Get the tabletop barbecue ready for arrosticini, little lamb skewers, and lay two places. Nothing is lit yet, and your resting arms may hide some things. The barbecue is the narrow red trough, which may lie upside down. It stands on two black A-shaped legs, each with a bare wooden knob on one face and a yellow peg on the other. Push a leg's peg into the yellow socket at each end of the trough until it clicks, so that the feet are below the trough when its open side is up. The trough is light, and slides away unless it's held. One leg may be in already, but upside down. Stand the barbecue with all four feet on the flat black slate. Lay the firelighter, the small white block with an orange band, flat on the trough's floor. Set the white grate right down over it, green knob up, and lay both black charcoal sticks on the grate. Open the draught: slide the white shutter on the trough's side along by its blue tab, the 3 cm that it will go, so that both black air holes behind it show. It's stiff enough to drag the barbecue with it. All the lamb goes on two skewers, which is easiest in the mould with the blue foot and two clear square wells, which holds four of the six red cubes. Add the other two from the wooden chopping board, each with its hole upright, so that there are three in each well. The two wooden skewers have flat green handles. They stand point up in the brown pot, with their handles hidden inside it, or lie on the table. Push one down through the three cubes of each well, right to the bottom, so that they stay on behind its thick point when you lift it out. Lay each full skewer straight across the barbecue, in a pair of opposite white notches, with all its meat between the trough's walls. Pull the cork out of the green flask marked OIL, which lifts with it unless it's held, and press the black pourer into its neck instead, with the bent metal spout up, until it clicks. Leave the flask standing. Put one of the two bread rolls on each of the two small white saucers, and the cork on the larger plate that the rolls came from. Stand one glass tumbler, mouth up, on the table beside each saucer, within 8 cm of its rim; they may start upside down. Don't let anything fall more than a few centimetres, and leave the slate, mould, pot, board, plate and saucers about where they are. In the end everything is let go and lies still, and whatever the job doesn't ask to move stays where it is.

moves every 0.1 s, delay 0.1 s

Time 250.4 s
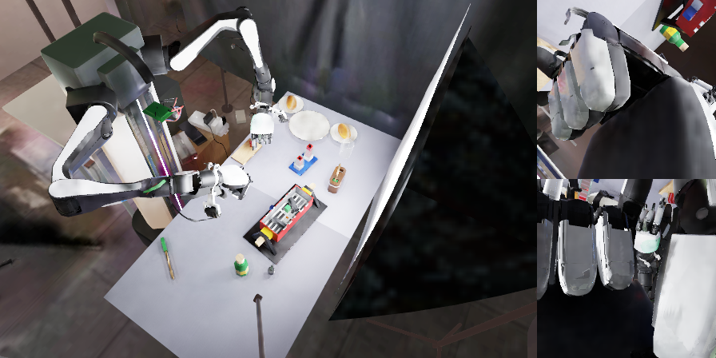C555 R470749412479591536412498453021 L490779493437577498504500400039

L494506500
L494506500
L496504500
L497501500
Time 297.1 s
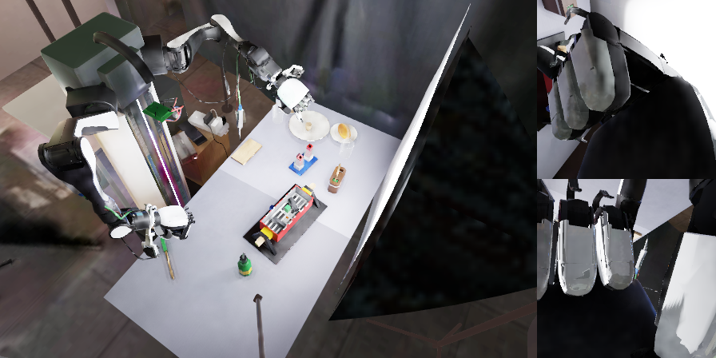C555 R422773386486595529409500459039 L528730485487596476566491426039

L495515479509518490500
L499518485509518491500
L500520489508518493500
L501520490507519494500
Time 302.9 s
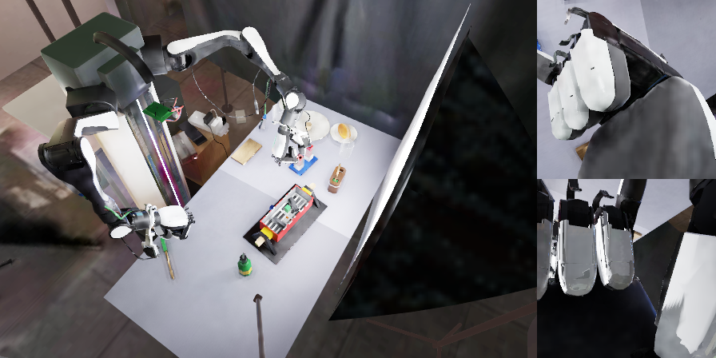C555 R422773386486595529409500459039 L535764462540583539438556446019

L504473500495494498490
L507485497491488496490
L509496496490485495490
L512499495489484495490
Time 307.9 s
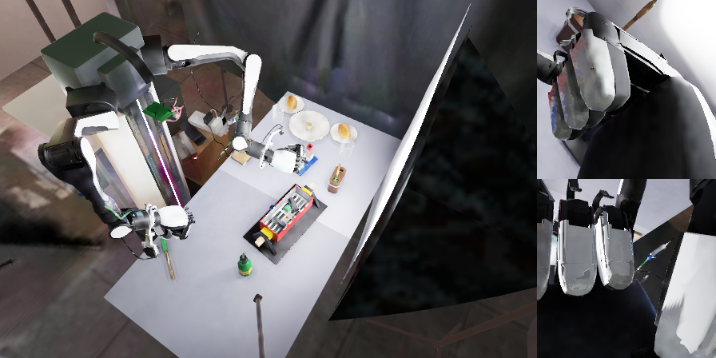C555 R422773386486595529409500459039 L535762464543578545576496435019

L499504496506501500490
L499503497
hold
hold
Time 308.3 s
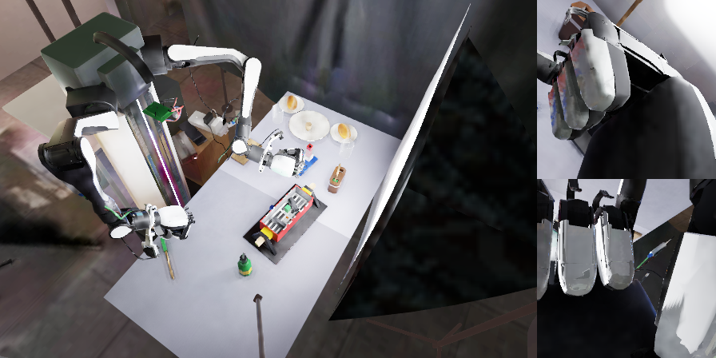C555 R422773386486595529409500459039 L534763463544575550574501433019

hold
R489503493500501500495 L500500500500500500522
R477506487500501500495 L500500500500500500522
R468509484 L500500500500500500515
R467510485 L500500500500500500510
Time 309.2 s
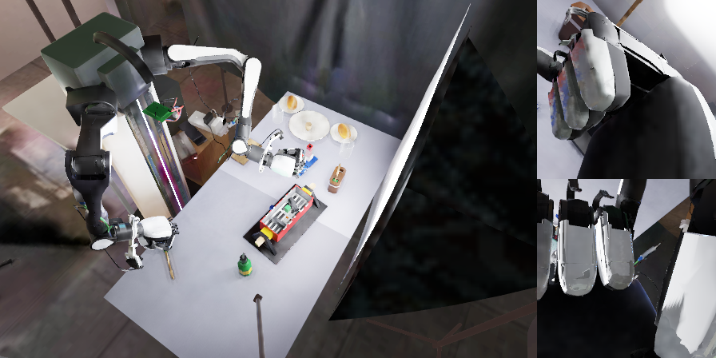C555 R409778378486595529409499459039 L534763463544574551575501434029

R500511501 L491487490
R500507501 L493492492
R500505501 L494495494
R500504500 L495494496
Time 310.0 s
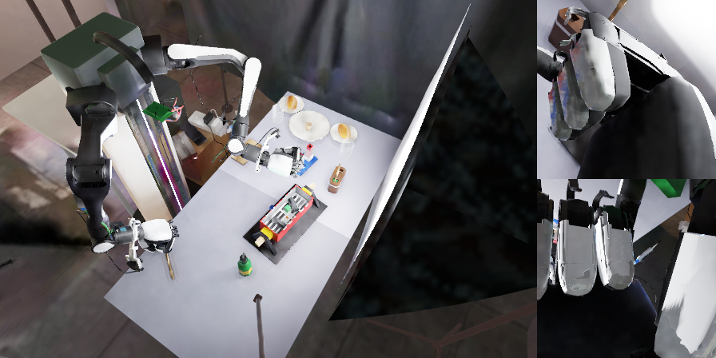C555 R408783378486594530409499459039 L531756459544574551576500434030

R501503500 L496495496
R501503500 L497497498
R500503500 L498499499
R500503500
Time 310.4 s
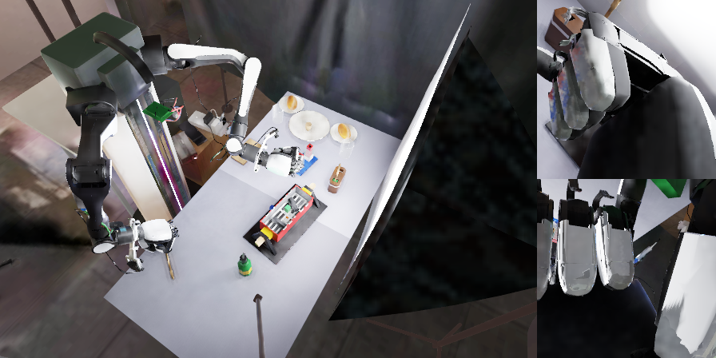C555 R408783378486594530409500459039 L530755458544574551575500434030

R500502500
R500502500
R500502500
R500502500
R500502500
R500502500
R500502500
R500502500
R500502500
R500502500
R500502500500501500463
R500502500500501500463
R499502501500500501478
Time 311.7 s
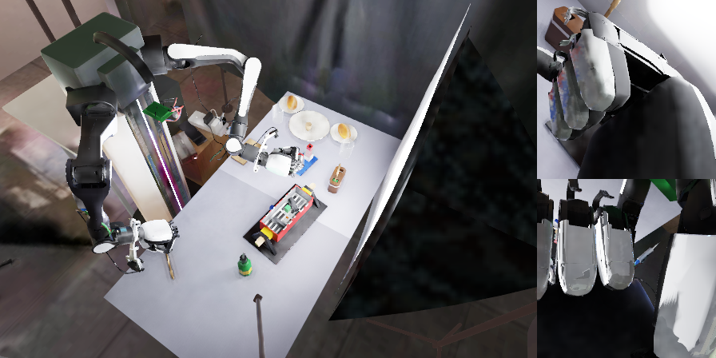C555 R408783378487595530408500460017 L530755458544574551575501434030

R500499500500499500494
R500499500500499500494
R500499500500500500494
hold
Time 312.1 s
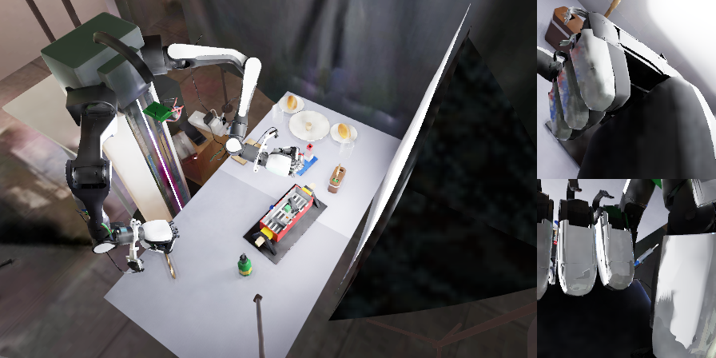C555 R408784378486595529408499460010 L530755458544574551575501434030

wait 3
R500488500 L511501510502505504540
R499477501 L522501521504509507540
R500474500 L527499527504508507540
R505476501503502499494 L530496533505508506530
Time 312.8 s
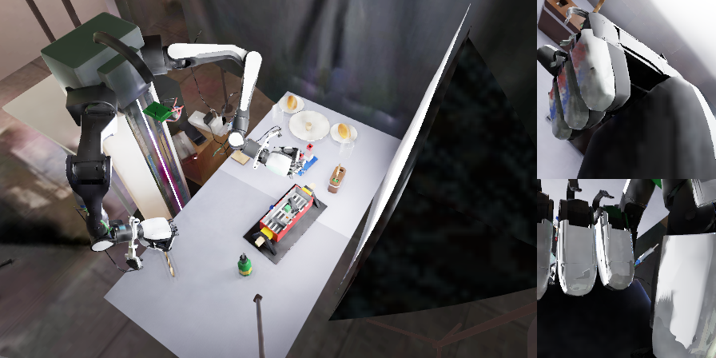C555 R408779378487594530408500460010 L532756459543577548568507427057

R509479503506504498494 L531497533505511508521
R508485503504503497494 L524498527504509507513
R515489508506505497494 L524496528504508506509
R522491515510508496494 L527496530504509507507
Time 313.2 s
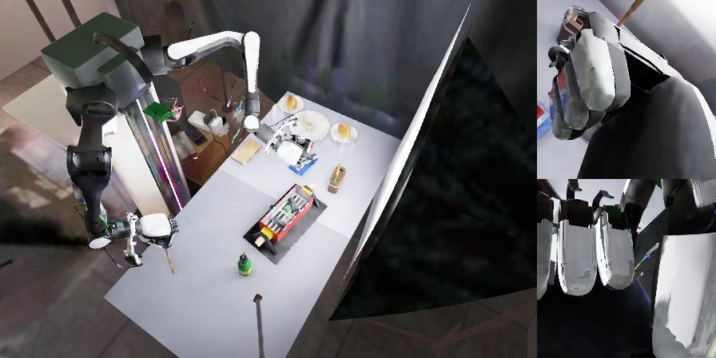C555 R411773380490592537407504464010 L543755469542578547557517420076

R523492514509507495494 L523496527504508506505
R524492517509506495494 L523494529504507506505
R527492521510507495494 L524495530505509507500
R527492521510507495494 L522495529504508507500
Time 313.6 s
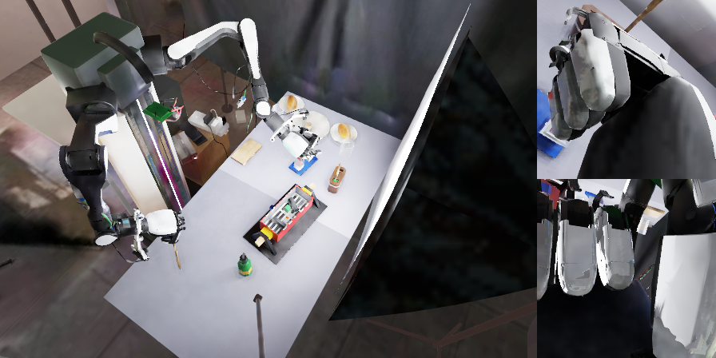C555 R418770385497588548404512474010 L548755475541579545545526414078

R527492521510507495494 L521494529504507506500
R529492522511507496494 L520495528504508507500
R529492523511507496494 L518497527503508508500
R529492523510506495494 L515498528503507508500
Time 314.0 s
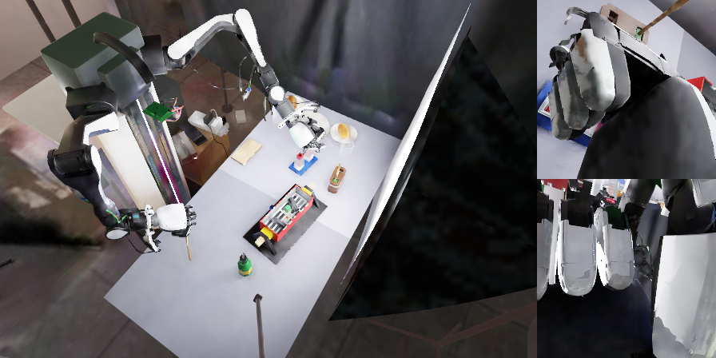C555 R429767392508580559403520486010 L555754484539580545529535411078

R529491525511506495494 L512499528505508508500
R530491525512507495494 L510499527507510507500
R530491525512507496494 L507500525507510506500
R530491526511506496494 L504502523506508507500
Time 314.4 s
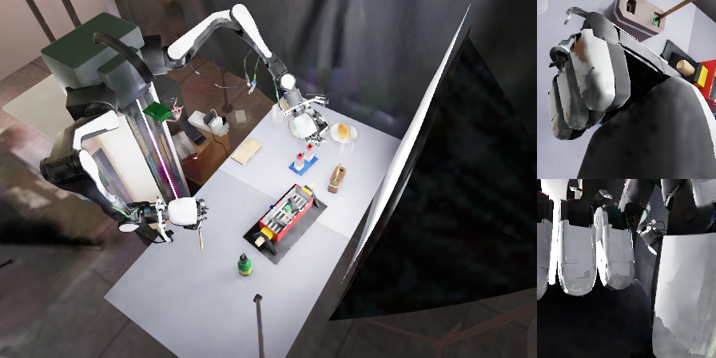C555 R441763401520570569404528500010 L559755493535583544512543410078

R530490526511506496494 L501504522505508508500
R531489526512506496494 L499504520505509508500
R531489526512505496494 L497506520506508509500
R531489526512505496494 L497506518506509508500
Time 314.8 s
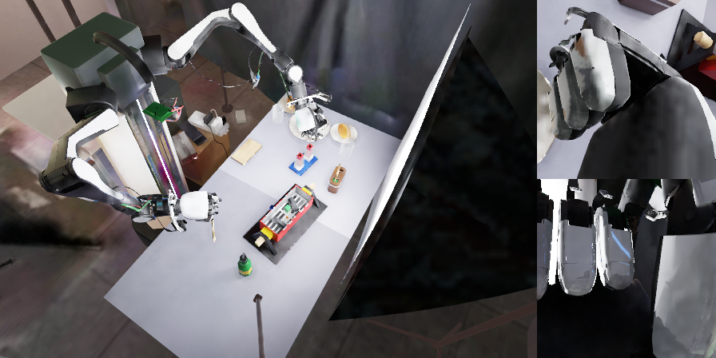C555 R453760409531558575406532514010 L559756500532583546496549413078

R519493519507503497494 L500503512504505504500
R519493519507503497494 L499503513503505505500
R525491520510504497494 L497504515504508507500
R531489523512505497494 L495506518506509509500
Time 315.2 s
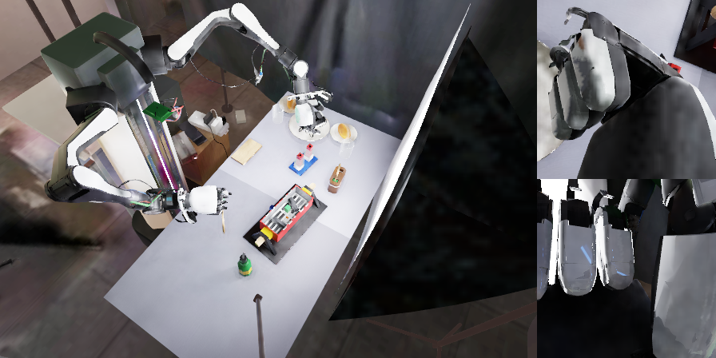C555 R462757415538548579409533524010 L558758505530583547483553417078

R532487525511505496494 L497504520506508508500
R532487525511505496494 L497504519506508507500
R531487526512504496494 L496504518506509507500
R520492519508502498494 L497503512504505505500
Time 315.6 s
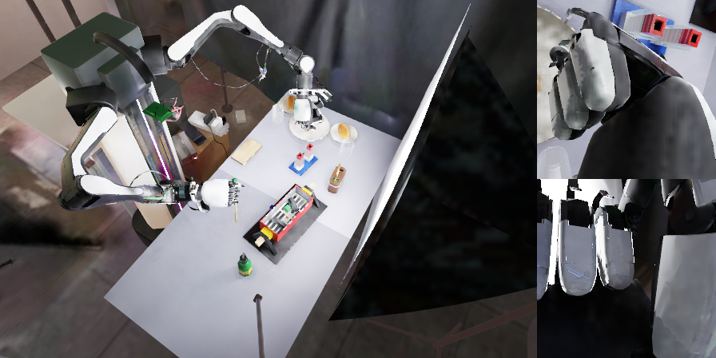C555 R474752422547535581413533536010 L556759512527582550468556424078

R520492518507503498494 L499502506502501502500
R526489519509505497494
R531486523511505496494
R520490519507502497494
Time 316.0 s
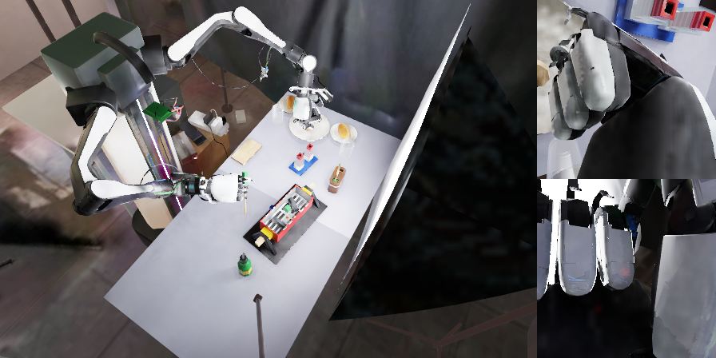C555 R483749428553524581416530546009 L556760514526582551464558427078

R520491519507502498494
R525489520509504498494
R531485521510505497494
R520489519507502497494
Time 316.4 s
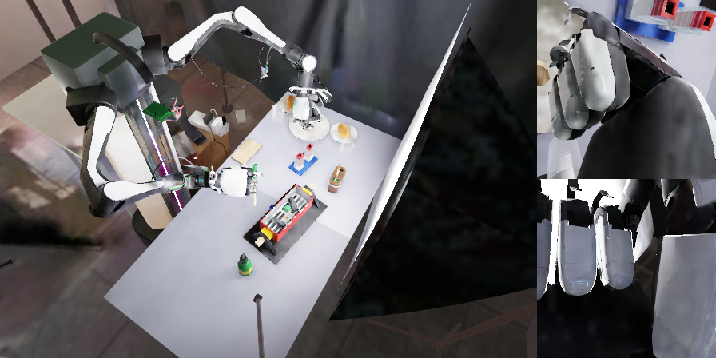C555 R492745433559514580420527554009 L556760514526582551464558427078

R520490520507502497494
R525489520509504498494
R530487522510506498494
R520488519506502497494
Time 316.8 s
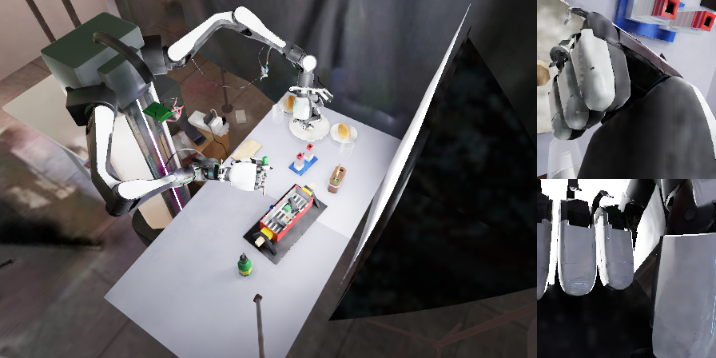C555 R501741439564505577424523561009 L556760514526582551464558427078

R519488521507502497494
R524487520509505498494
R530486521510506498494
R520487520506502497494
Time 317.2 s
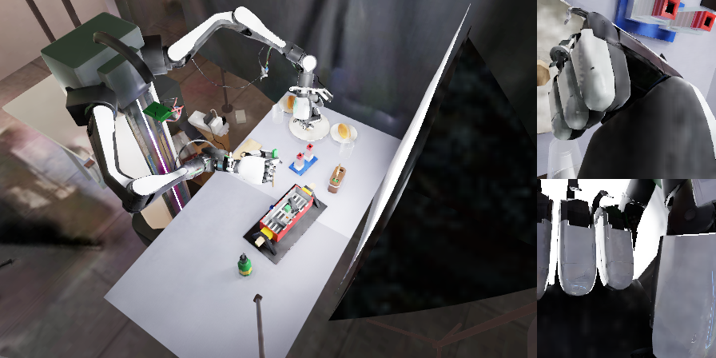C555 R510737444569495573429518568009 L556760514526582551464558427078

R519488521507502498494
R524487520509505498494
R529485521510507498494
R519487520507503497494
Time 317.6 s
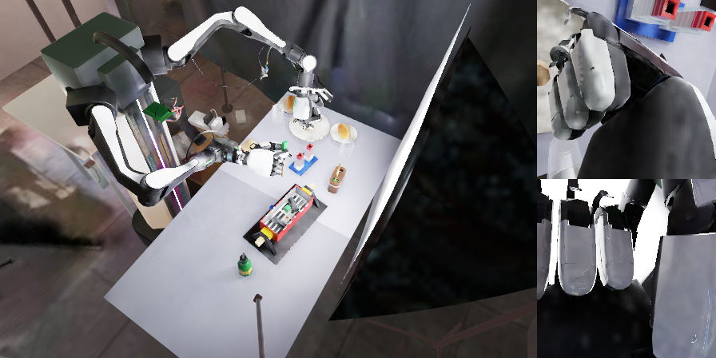C555 R519733450573486567434512574009 L556760514526582551464558427078

R519487522507503497494
R523487520509505498494
R525487519510506498494
R516488518506503498494
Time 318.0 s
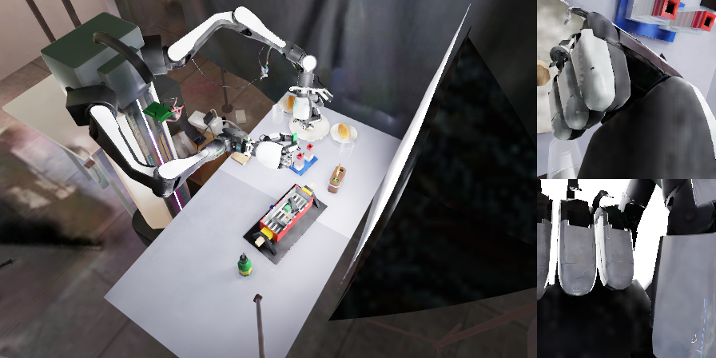C555 R526730455576478561439505579009 L556760514526582551464558427078

R513490517507503498494
R513492513509505498494
R512493511507505499494
R510492513506504498494
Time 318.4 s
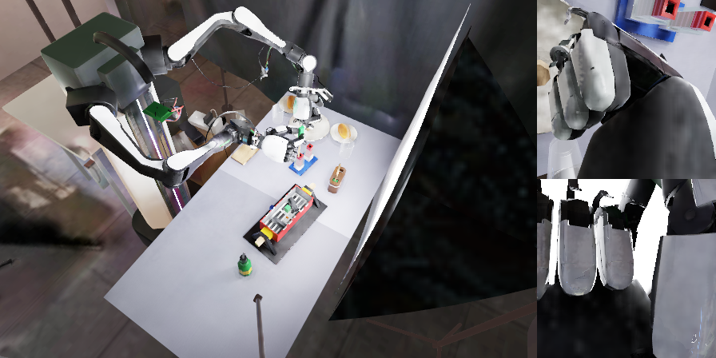C555 R533726461579469552444497583009 L556760514526582551464558427078

R507494510504502498494
R503500506
R501506503501501500494
R501508501
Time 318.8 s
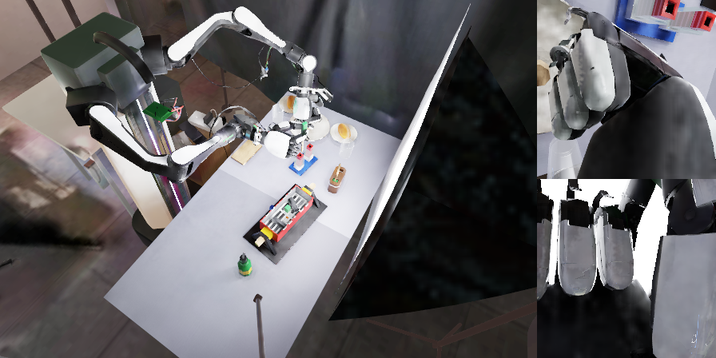C555 R535724463580465549446495584009 L556760514526582551464558427079

R500508502
R500510501
R500507502501500500494
R500503501
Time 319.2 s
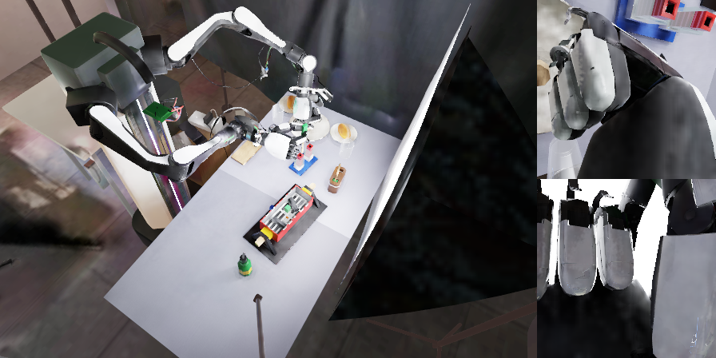C555 R535726463580465548447494585009 L556760514526582551464558427079

hold
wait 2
R498503503
R496505506500500502494
R497508504
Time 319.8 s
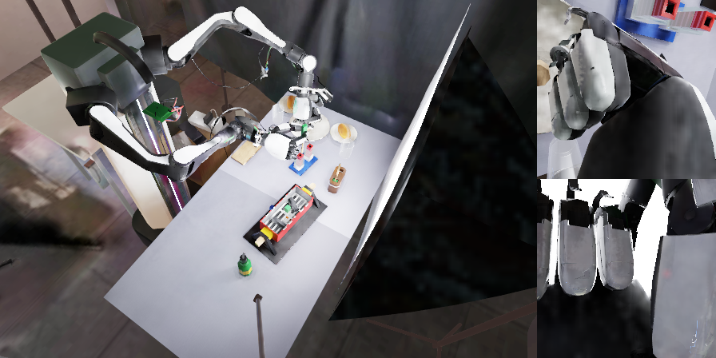C555 R535727464580464548447493585009 L556760514526582551464558427079

R499508502
R500509500
R500510500
R500514500
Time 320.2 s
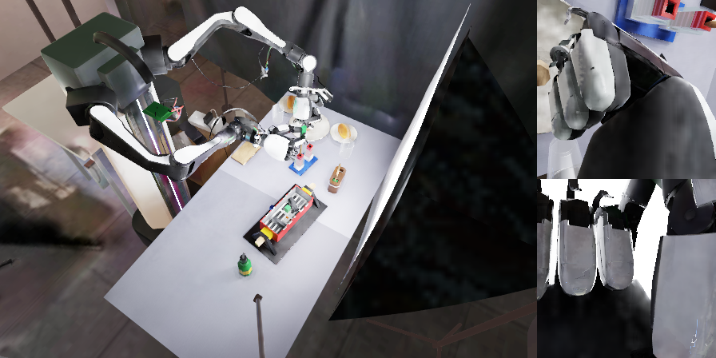C555 R535730465581466547447492585009 L556760514526582551464558427079

R500519501
R500523501
R500525501
R499530501
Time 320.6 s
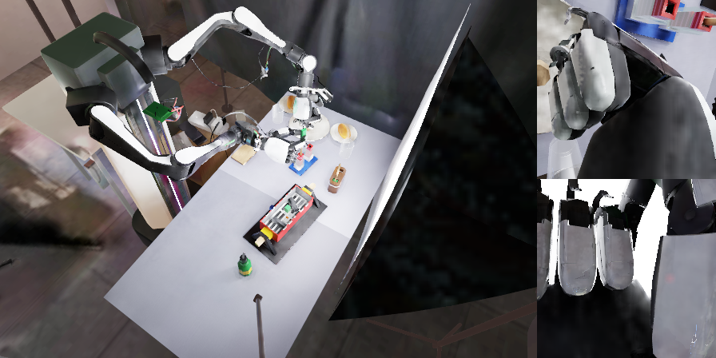C555 R535734465580463547447494585009 L556760514526582551464558427079

R498532501
R498526502
R498524503
R498521502
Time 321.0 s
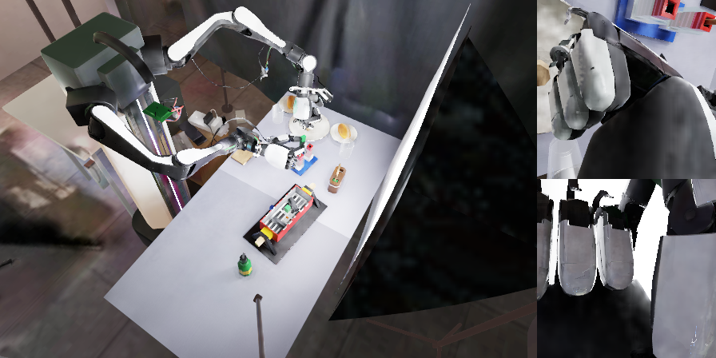C555 R535742464580464547447494585009 L556760514526582551464558427079

R499517502
R499516502
R499515501
R498512502
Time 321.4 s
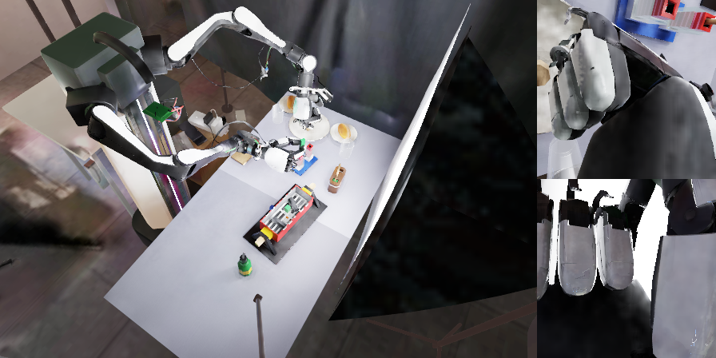C555 R535747464581464547447494585009 L556760514526582551464558427079

R498512502
R499511502
R499511502
R498508502
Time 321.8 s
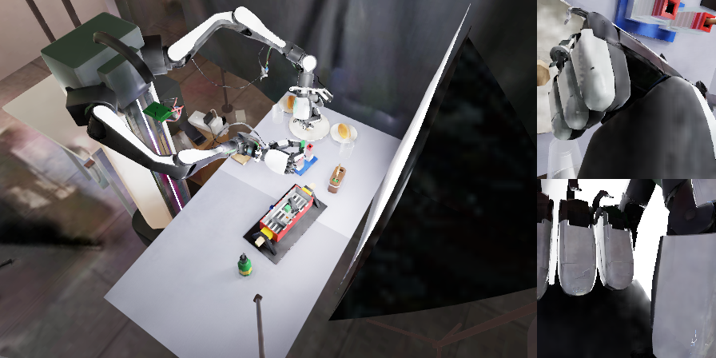C555 R535750465581464547447493585009 L556760514526582551464558427079

R498505502
R499504501
R499504501
R499504502
R499503501
R499502501
R499502501
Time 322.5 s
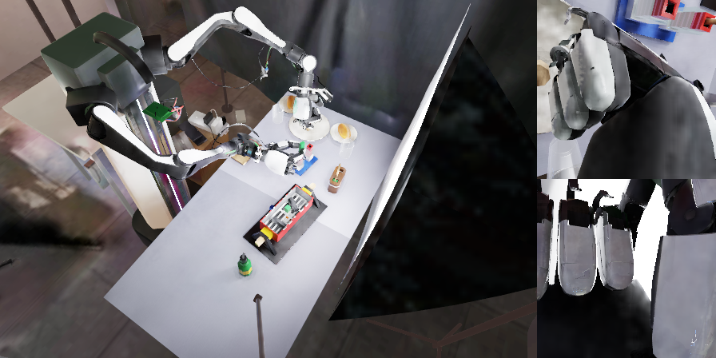C555 R535751464581465547448493585009 L556760514526582551464558427079

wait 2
R500487498
R501473496500500499494
R501462497
R502458497
R503453498501501496494
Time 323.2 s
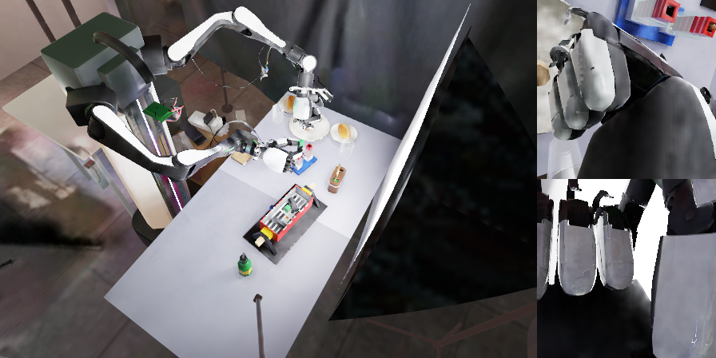C555 R534747465582468548447491584009 L556760514526582551464558427079

R503455496501501497494
R502456497
R502456496500500497494
R502469495500501497494
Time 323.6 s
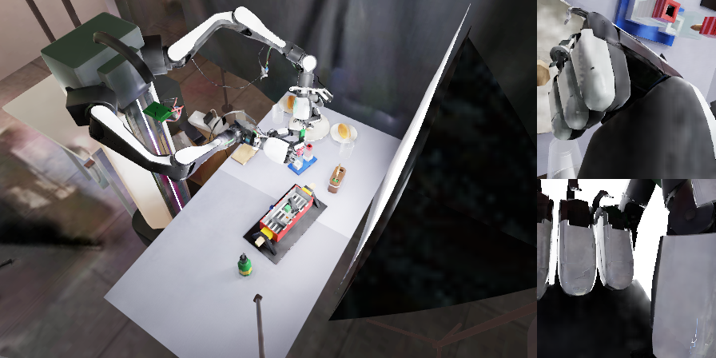C555 R534734466581467548447491584009 L556760514526582551464558427079

R502482495500501497494
R502492495
R501495496
R501494496
